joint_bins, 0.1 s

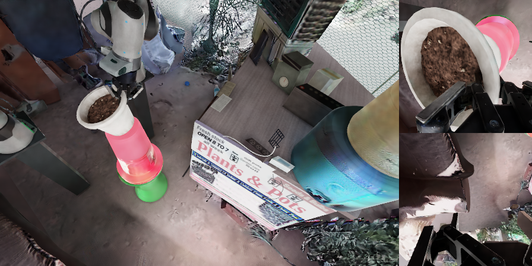R joints -3 -62 -8 -158 -5 125 -6, 347 -397 1130, 47 -2 -88, 2 100 -1, 88. L joints -32 -20 1 -147 -21 128 13, 335 69 964, -12 -26 -96, 50 82 -28, 25. Camera 868 -156 1540, -30 47 -83, 75 66 10

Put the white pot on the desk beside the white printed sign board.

128 128 128 128 128 128 128 254 127 127 126 129 131 127 123 0
